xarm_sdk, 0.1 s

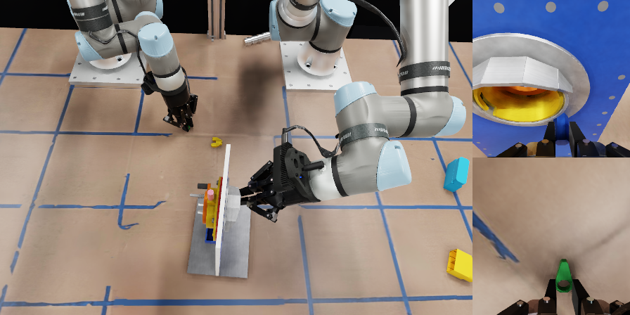R 287 -86 15, 14 18 -97, -80 60 -1, 18. L 600 62 194, -6 -77 -63, -100 9 -1, 16. Camera 850 11 814, -49 6 -87, 2 100 6
right.set_servo_cartesian([287.2, -86.3, 15.2, -179.6, 13.4, -126.7])
right.set_gripper_position(171)
left.set_servo_cartesian([600.2, 62.4, 193.8, -179.0, -50.6, -96.0])
left.set_gripper_position(153)

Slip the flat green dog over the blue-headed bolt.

right.set_servo_cartesian([286.8, -86.8, 17.9, -179.8, 13.2, -126.8])
right.set_gripper_position(1)
left.set_servo_cartesian([600.2, 62.4, 193.8, -179.1, -50.6, -96.0])
left.set_gripper_position(5)
